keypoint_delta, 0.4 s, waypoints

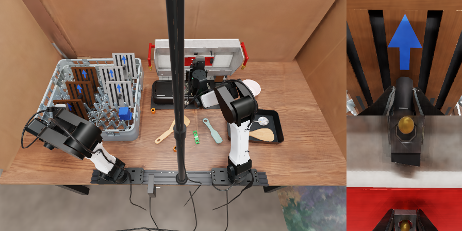R 107 680 722, 0 1 100, 100 -1 0, 17. L -492 757 457, -8 46 88, 100 5 6, 16. Camera 880, 0 86 52, 100 1 0

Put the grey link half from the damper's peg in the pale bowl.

R496502496514500500486500500 L505507501498497500530499504
